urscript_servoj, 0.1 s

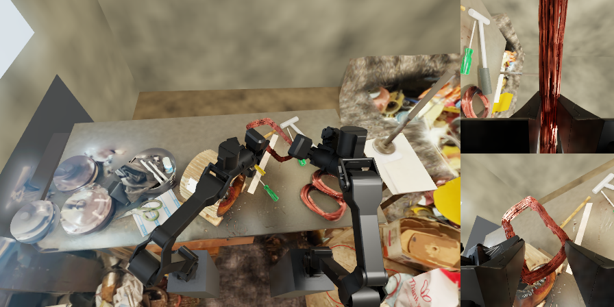R joints 0 64 86 -57 -25 30, 290 -153 376, 75 42 -51, 2 -79 -62, 42. L joints -36 75 62 4 12 -88, 331 -60 335, 65 -74 -16, 11 -12 99, 8. Camera -119 45 990, 54 2 -84, -1 -100 -3
servoj([0.0064, 1.1123, 1.5042, -0.9944, -0.4339, 0.5224]) # right
rq_move(131) # right
servoj([-0.6315, 1.3126, 1.0751, 0.0708, 0.2154, -1.5432]) # left
rq_move(231) # left

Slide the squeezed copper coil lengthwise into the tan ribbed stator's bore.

servoj([-0.0187, 0.8741, 1.2045, -0.7232, -0.4554, 0.9164]) # right
rq_move(255) # left
